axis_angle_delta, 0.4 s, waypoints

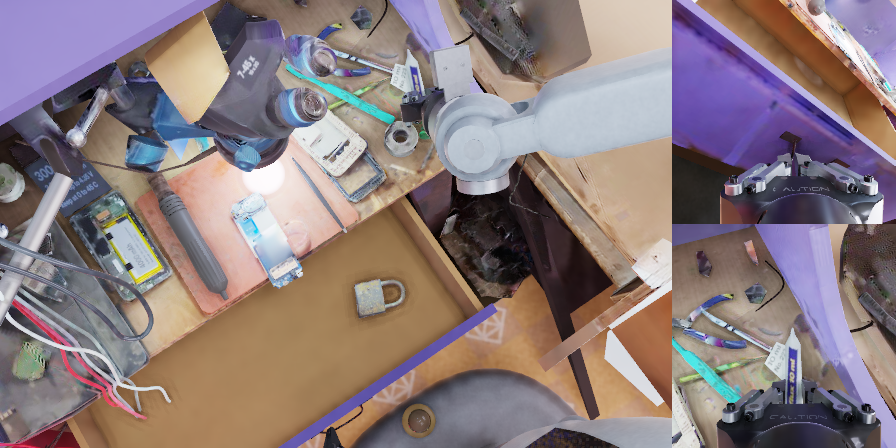R 541 -232 19, 52 -22 -83, -39 -92 0, 18. L 212 139 -78, 78 -42 -46, -1 -74 67, 6. Camera 226 121 1025, 21 -14 -97, -55 -83 0

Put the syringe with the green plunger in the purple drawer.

right position: -6.0 3.8 4.9; rotation: -0.04 -0.05 1.00 7.2; gripper: 0.0
left position: 0.0 0.1 -0.1; rotation: 0.38 0.85 0.36 0.4; gripper: 0.0
